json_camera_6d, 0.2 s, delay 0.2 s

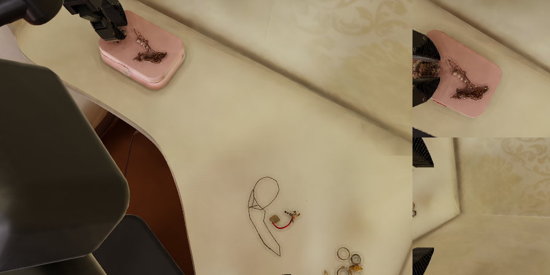R 166 230 725, 66 -55 52, 73 63 -27, 105. L -176 -217 1020, 32 36 88, -6 93 -36, 24. Camera 954, 0 -37 -93
{"right": {"position": [0.166, 0.230, 0.725], "rotation": [0.177, -0.553, -0.814, 0.730, 0.629, -0.268], "gripper": 0.105}, "left": {"position": [-0.176, -0.217, 1.020], "rotation": [0.946, -0.058, -0.318, -0.062, 0.933, -0.356], "gripper": 0.024}}

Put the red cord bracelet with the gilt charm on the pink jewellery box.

{"right": {"position": [0.166, 0.230, 0.725], "rotation": [0.177, -0.553, -0.814, 0.730, 0.629, -0.268], "gripper": 0.105}, "left": {"position": [-0.168, -0.212, 1.000], "rotation": [0.937, -0.008, -0.349, -0.122, 0.929, -0.349], "gripper": 0.042}}
